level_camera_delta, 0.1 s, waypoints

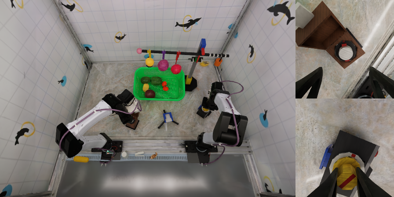R 377 879 427, 8 98 19, 94 -1 -35, 24. L -153 812 334, 15 99 7, 44 0 -90, 65. Camera 945, -3 87 50, 100 4 0

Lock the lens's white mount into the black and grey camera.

R499500500500478500488 L500500500501500500499
